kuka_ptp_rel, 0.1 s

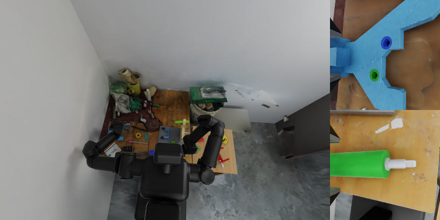R joints 69 -165 -27 -137 97 -20 21, 181 -98 85, -4 25 -97, -99 -17 0, 64. L joints -13 71 -41 -103 -43 43 -78, 341 534 80, -3 46 -89, -99 -15 -5, 52. Camera -85 14 1424, 47 2 -88, 9 -100 2

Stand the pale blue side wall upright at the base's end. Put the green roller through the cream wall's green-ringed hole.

R: PTP_REL {A1 0.48, A2 0.70, A3 1.07, A4 0.43, A5 1.79, A6 0.31, A7 -0.38}
R: GRIP(63.5)
L: PTP_REL {A1 -1.07, A2 -1.39, A3 -0.47, A4 3.14, A5 -0.23, A6 -1.71, A7 -0.65}
L: GRIP(51.5)
